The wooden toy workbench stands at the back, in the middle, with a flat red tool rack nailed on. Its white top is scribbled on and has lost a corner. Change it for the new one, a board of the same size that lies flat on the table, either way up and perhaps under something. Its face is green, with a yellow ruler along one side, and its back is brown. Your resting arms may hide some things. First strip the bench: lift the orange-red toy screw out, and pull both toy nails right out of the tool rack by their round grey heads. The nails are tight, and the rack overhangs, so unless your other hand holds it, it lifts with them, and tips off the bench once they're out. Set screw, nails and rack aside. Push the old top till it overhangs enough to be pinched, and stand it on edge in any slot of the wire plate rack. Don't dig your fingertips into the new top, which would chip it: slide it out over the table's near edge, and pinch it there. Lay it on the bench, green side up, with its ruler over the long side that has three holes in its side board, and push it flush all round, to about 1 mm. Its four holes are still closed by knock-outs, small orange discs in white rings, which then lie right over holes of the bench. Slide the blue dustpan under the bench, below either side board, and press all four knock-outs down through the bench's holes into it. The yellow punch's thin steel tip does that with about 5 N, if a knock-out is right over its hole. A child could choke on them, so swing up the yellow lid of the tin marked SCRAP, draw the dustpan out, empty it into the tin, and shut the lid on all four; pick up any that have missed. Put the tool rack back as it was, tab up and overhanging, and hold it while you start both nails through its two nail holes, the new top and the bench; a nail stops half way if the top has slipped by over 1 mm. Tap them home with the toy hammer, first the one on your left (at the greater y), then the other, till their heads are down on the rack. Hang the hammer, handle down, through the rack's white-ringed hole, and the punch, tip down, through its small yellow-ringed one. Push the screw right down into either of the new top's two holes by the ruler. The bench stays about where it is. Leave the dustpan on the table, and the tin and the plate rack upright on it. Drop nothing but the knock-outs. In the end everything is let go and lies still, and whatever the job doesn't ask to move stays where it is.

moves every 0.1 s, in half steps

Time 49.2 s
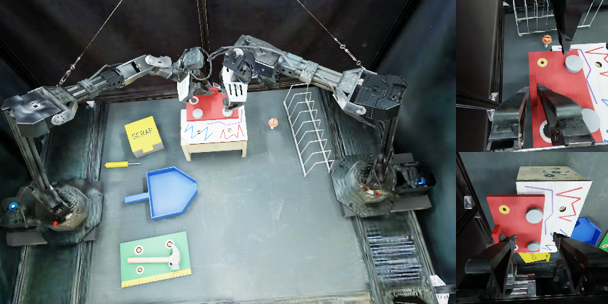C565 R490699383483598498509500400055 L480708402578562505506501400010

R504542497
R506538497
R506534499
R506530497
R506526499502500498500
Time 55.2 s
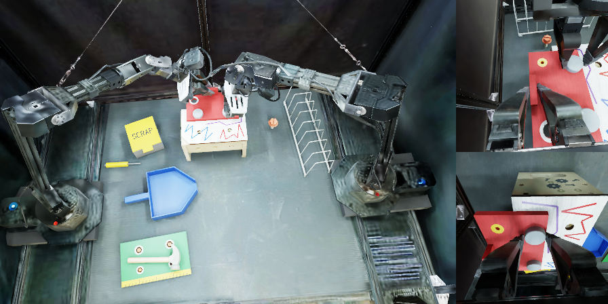C565 R491711383483599500509502400031 L480708402578562505506501400010

R500450502
R498440502
R498434502
R496430503
R509432493
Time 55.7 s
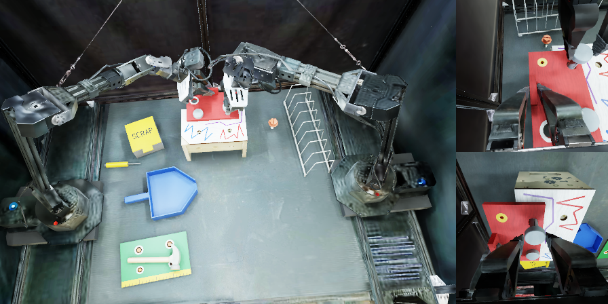C565 R491704383485599499510501400031 L480708402578562505506501400010

R520436485501502506490
R540448472
R559462459
R542476470
R546488469498504500490
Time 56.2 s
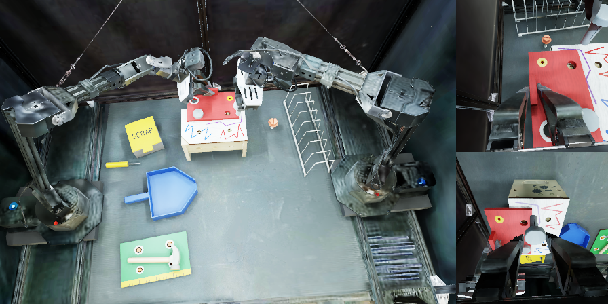C565 R499695378483599500510501400031 L480708402578562505506501400010

R555498464
R555496464
R559502463
R563512463
R565516462
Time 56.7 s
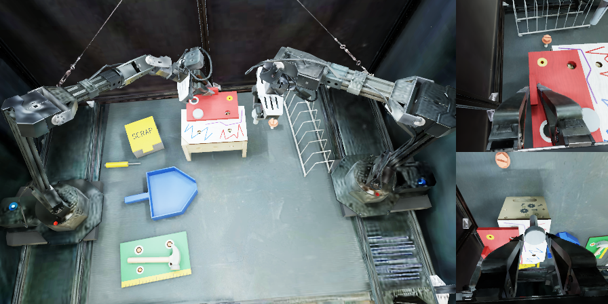C565 R514696370483599499509501400031 L480708402578562505506501400010

R566526466496502501490
R566536468
R566544470
R546532483
R539544490
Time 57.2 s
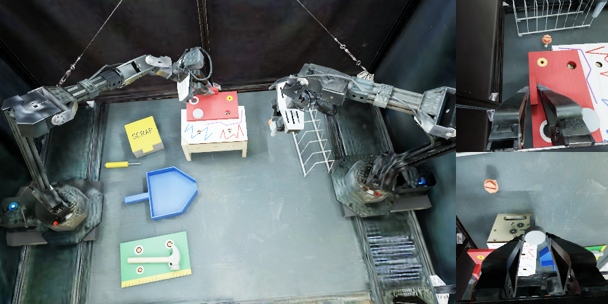C565 R526702364483599498509500400031 L480708402578562505506501400010

R540560494
R542572494
R528550498
R509556507
R498570514
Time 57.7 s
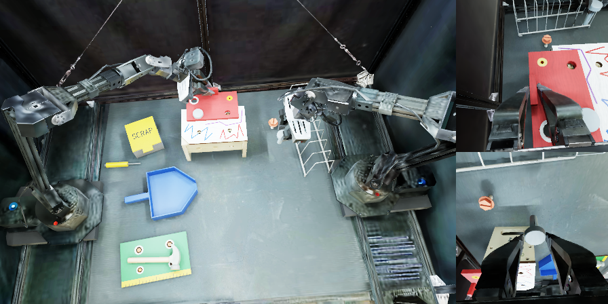C565 R532714363482598499509500400031 L480708402578562505506501400010

R493582519
R496562515497504496490
R497556508497504496490
R499556506
R499556506
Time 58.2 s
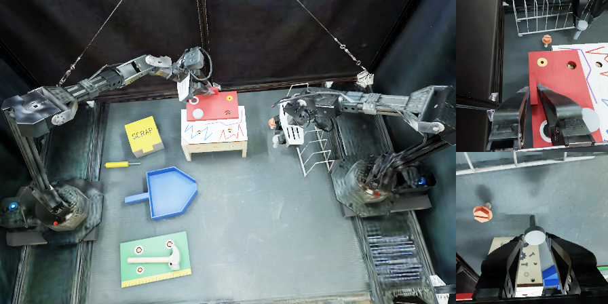C565 R531726365483598499508500400031 L480708402578562505506501400010

R501538504
R502534502
R504534499
R504534501
R506530501
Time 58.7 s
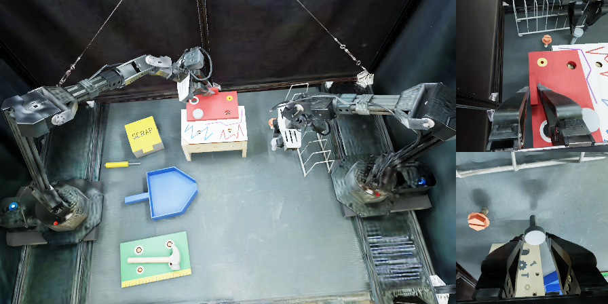C565 R530732366483598499508500400031 L480708402578562505506501400010

R506526499
R504524499
R504524499
R506524499
R506522499
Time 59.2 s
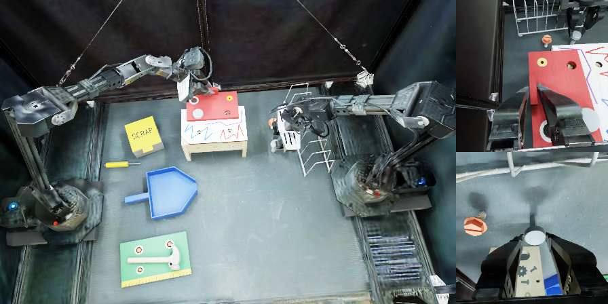C565 R530735366483598499508500400031 L480708402578562505506501400010

R506518499
R504512499
R504510499
R506510499
R504510499
R506510499
R506510499
R506510499
R506510499
R504508499
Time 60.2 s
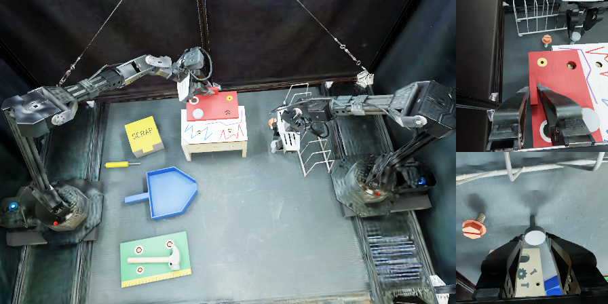C565 R530736366483599498508500400031 L480708402578562505506501400010

R504506499
R504506499
R504506499
R504506499
R504506499
R504506499
R504506499
R504506499
R504506499498502498514 L500500500500500500540
R502504500498500498510 L500500500500500500540
R502504500498500498507 L502500498500500500536
L505500495500502500516
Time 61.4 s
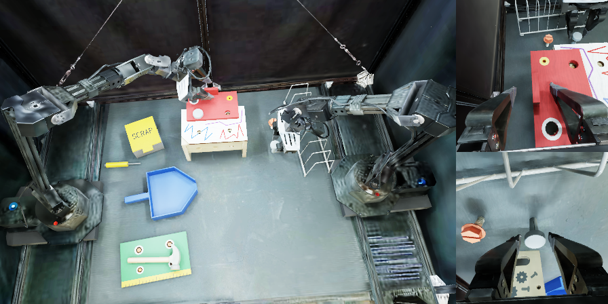C565 R531737366484599497507499400040 L479708403578562506507501400050

L505500493
L505502493
L505498493
L505498493
L505498493
L505498493
L505498493
L505498495
R498470502 L503500495
R498440500 L503500495
R491428505505490507500 L505498495
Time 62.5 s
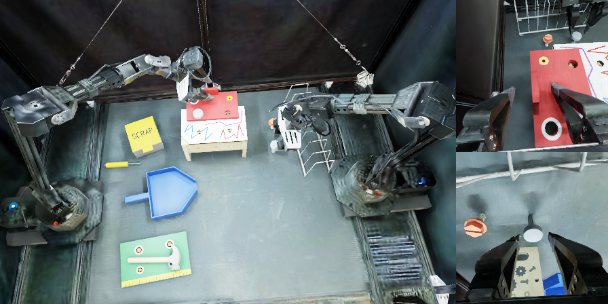C565 R531732365484599496509498400040 L479708403578562505506501400054

R484434512508480513500 L505498495
R478444517511470519500 L505498495
R476446518513466520500 L505498495
R474448518515464520500 L487476494
R474450518515464520500 L467454495
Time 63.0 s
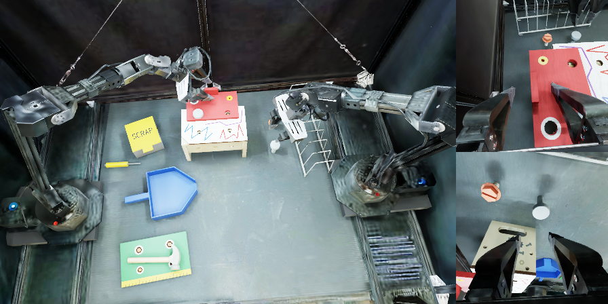C565 R527722368473596499534508406040 L479707402578562504505500400054

R474452518517464520500 L450438489502504500500
R474452518517464520500 L442434490506508501500
R474452518519464519500 L438442479513518504500
R476454518519464518500 L439450468519526507500
R474452518521464517500 L442458462522532509500
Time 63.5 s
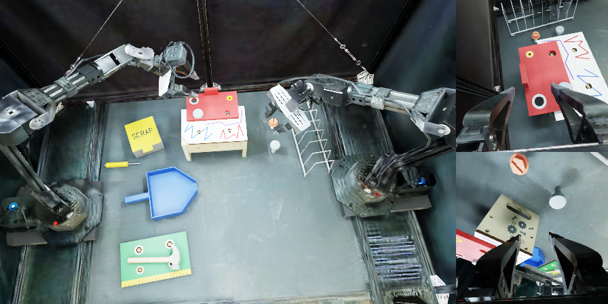C565 R523714371462592500559524423040 L468697397576565499491508401054

R474454518521464517500 L444462464522536511500
R476454518523464517500 L449468467522536511500
R476456518523464517500 L451472471522536511500
R474454518525464517500 L458472474522536511500
R476456518524466515500 L460474477522534511500
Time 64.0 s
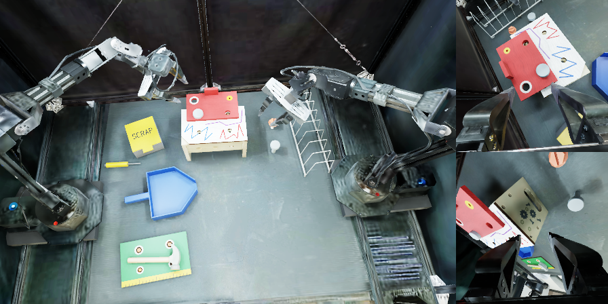C565 R519707374453588501575541449040 L458692389568572488461522410054

R476458518524466515500 L465472483524536511500
R474456518525466517500 L468472486526536510500
R476458518526466514500 L472474488525536508500
R475460520526466514500 L476478487523534509500
R475462520528466514500 L480480487524536511500
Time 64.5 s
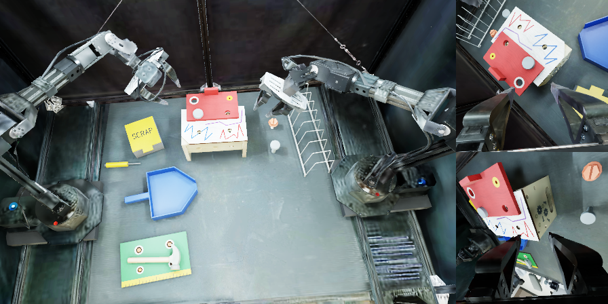C565 R515701377444583502581555481040 L451690385558580483436531430054

R475464520528466514500 L482482486524536511500
R475468520528466512500 L486482484524538511500
R475468520528468512500 L490484483523538509500
R475470520528468512500 L492486487526538510500
R473468520528468512500 L494488487524538511500
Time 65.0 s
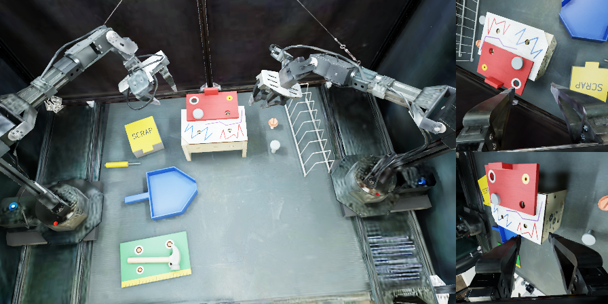C565 R511696380438578502577561516040 L448689382545587482416535459054

R473470520528468512500 L496490488524538511500
R473470520530468512500 L497490490524538511500
R473472520530468512500 L499492492524536511500
R473474520530470512500 L499494492524536511500
R473474522530470512500 L503496493524538511500
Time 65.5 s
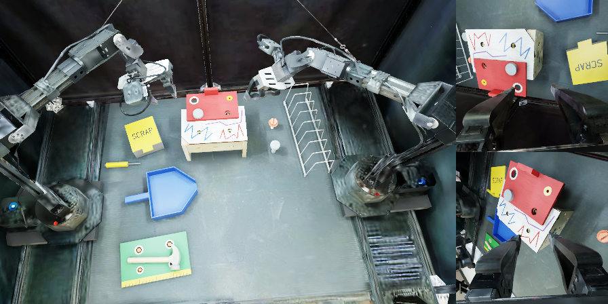C565 R506692384432574501565559549040 L447689380533593486406532491054

R471474522530470512500 L503496495524538511500
R471476522532470512500 L508498497524538511500
R469476523532470512500 L508502497524536511500
R469478523532470512500 L510504499524536511500
R469480525530472512500 L514506500524538513500
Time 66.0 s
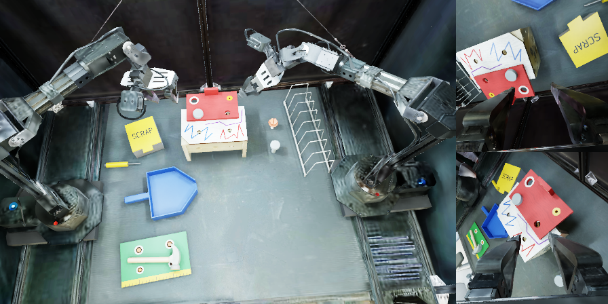C565 R500691387428569500545547576040 L448690379522597495406523525054

R467484525532472512500 L517506504524538513500
R466484527532472512500 L521510503524538513500
R463488525532472512500 L525514506524536513500
R464488527532472512500 L529516508524536513500
R462496530532472512500 L542520510524536513500
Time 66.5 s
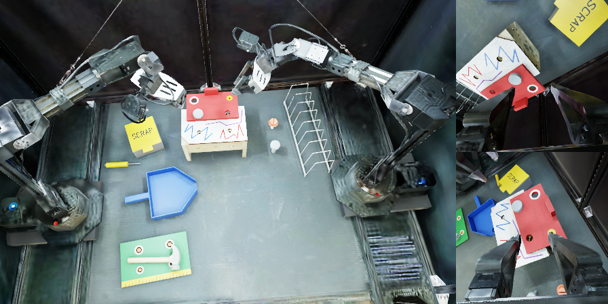C565 R495691392425566498523529593040 L452692379515599505415510552054

R460498530532472512500 L552522513524536511500
R462500528526476510500 L561524514515524508500
R467498525521482507500 L561522516507510503500
R473496520517486508500 L553518515
R478492515513490506500 L544514514
